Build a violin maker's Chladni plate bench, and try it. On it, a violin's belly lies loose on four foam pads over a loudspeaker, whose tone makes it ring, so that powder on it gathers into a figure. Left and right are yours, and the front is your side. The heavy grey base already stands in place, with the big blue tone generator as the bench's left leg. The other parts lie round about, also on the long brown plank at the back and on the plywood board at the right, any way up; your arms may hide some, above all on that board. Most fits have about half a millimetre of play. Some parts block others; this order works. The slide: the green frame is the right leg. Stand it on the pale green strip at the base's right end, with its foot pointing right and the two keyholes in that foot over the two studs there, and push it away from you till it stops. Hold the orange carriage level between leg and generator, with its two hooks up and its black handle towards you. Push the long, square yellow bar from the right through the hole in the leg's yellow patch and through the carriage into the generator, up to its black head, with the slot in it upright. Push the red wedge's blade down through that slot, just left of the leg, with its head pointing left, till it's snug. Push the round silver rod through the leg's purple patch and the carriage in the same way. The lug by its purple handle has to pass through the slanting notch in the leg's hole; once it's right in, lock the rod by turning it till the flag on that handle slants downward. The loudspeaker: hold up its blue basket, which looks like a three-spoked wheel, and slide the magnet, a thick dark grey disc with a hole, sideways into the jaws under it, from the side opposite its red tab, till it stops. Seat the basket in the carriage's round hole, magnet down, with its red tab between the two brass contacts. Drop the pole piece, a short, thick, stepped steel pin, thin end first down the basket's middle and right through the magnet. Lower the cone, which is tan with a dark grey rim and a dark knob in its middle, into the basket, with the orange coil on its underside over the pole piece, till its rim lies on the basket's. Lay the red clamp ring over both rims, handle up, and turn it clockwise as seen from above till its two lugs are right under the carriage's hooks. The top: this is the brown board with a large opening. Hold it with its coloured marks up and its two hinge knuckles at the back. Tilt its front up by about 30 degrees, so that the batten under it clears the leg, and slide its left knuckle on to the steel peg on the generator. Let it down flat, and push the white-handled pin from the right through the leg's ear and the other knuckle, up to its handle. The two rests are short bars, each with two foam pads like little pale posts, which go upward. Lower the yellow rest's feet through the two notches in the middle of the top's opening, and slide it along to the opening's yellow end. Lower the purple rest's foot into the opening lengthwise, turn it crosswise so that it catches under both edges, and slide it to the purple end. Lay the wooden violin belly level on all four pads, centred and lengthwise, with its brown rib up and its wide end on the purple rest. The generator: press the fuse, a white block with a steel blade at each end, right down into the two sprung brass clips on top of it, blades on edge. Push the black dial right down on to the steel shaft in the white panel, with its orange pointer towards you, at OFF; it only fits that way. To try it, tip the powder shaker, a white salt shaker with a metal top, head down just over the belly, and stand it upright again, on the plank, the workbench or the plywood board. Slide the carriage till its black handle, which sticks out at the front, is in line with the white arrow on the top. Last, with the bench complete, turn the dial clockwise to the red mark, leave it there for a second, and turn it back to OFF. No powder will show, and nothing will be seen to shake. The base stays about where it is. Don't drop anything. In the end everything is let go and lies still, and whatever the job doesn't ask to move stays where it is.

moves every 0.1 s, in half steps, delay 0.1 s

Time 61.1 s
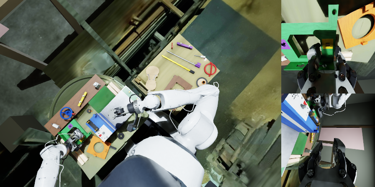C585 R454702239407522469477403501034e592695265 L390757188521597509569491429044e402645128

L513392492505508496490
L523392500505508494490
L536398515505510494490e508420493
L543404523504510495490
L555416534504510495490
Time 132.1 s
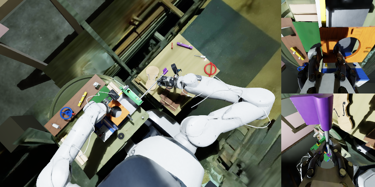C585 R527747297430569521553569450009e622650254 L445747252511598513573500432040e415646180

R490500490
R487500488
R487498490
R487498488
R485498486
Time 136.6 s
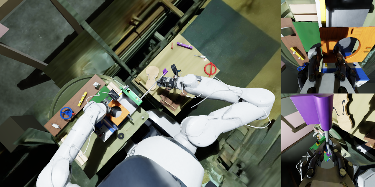C585 R527747295430569521552569450009e622650254 L445747252511598513573500432040e415646180

R490500487
R490498490
R488500489
R487500485
R490500487
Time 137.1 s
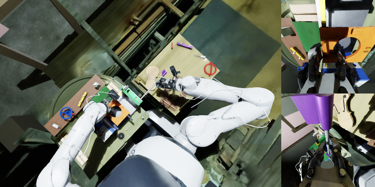C585 R525747293430568521552569450009e622650255 L445747252511598513573500432040e415646180

R493500492
R498500496
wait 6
R491496488
R483494479
R475496473
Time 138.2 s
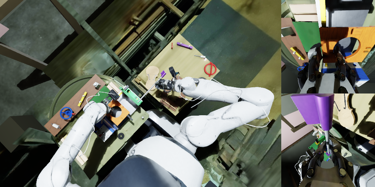C585 R524747291430569521552569450010e621650255 L445747252511598513573500432040e415646180

R472498471
R469498469
R470500470
R470500470
R470500470
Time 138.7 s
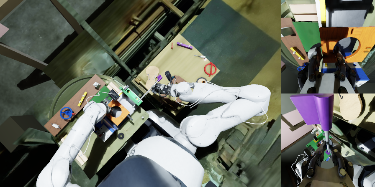C585 R516746283430569521553569450009e620651259 L445747252511598513573500432039e415646180

R482498481
R484498485
R484500485e485498526
R487500488e486496525
R490500490
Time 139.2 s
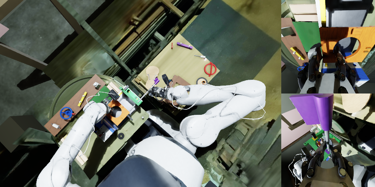C585 R512746279430568520553569450009e617652264 L445747252511598513573500432039e415646180

R490500490
R488500489
R490500490
R488498486
R486498482
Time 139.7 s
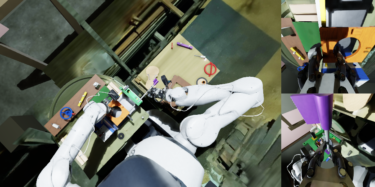C585 R511747278431569522552569450009e615652267 L445747252512598513573500432040e415646180

R488498483
R490498487
R490496487
R491496486
R492496487
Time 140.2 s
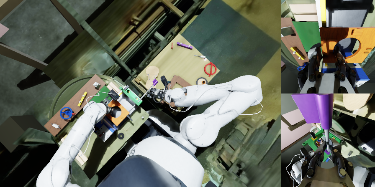C585 R510747277431569522552569450009e614652268 L445747252511599513573500432039e415646180

R492494487
R492494487
R491496488
R497498498
hold
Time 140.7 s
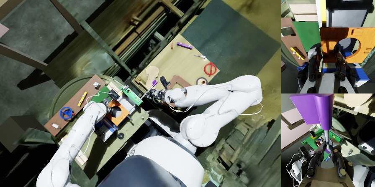C585 R509746275430569521553569450009e614652269 L445747252511598513574501432039e415646180

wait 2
R490500490
R482500481499498502491
R475500473
R473500472
R482500481
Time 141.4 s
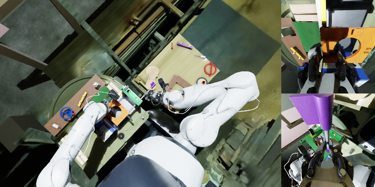C585 R505746271430568520552569450009e609653274 L445747252511598513573500432039e415646180

R485500486
R485500486
R488500489
R490500490
R490500490
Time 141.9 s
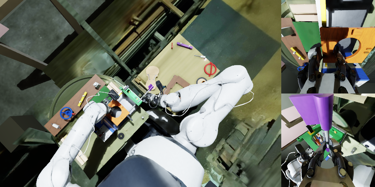C585 R502746268430568520553569450009e603653280 L445747252511598513573501432039e415646180

R490500490
R490498490
R488498489
R488498486
R490498487
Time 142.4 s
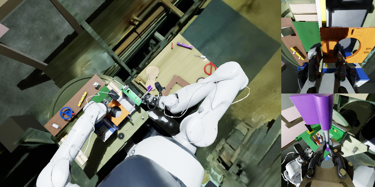C585 R500747266430568520552569450009e599654284 L445747252511599513573501432039e415646180

R495498494
hold
hold
hold
R498498499499500502517
R498500499499500502517
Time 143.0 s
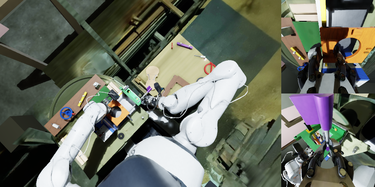C585 R499746264429568519553569450012e597654285 L445747252511598513573500432039e415646180

R499500502500500500513
R501502506
R502502507
R502502507
R501502508
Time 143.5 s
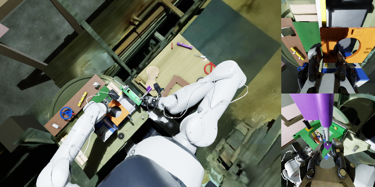C585 R499746264429568518553568450025e599654284 L445747252512598513573500432039e415646180

R501502508
R501502508
R518488506506502502508
R535474504508502506508
R542488517516508515505
R541504536526512522500
R547522534525508519500
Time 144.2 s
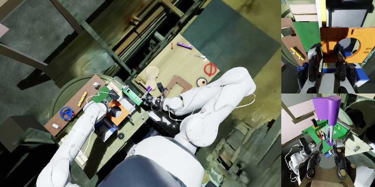C585 R503741266422557526544579457032e605654279 L445747252512598513573500432039e415646180

R547524531525506519500
R547522531528506519500
R545524524527506518500
R530520513514504508500
R524518511511502508500e495530496
